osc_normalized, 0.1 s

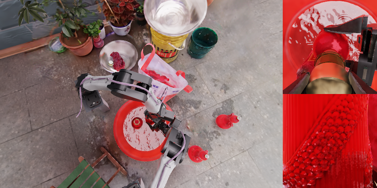R 268 45 150, -38 84 -38, -91 -41 1, 80. L 272 46 251, 1 3 -100, 38 -92 -2, 47. Camera 137 -59 1167, 14 28 -95, 89 -46 0

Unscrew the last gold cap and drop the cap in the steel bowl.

[0.001, 0.001, 0.002, 0.004, 0.012, -0.005, 0.13, 0.003, -0.001, 0.000, 0.001, -0.006, 0.001, 0.96]
